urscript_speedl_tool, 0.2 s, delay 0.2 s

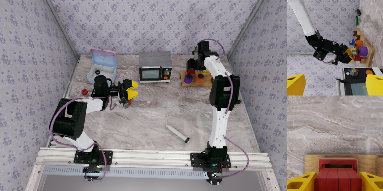R 305 814 721, -6 86 50, 100 8 -1, 46. L -59 710 477, 99 4 9, -4 100 -1, 65. Camera 906, -2 85 53, 100 2 0

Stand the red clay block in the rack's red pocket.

speedl(in_tool([0.006, 0.001, -0.007, 0.00, 0.02, 0.00]), a=5) # right
rq_move(162) # right
speedl(in_tool([0.000, 0.000, 0.000, 0.00, 0.00, 0.00]), a=5) # left
rq_move(73) # left
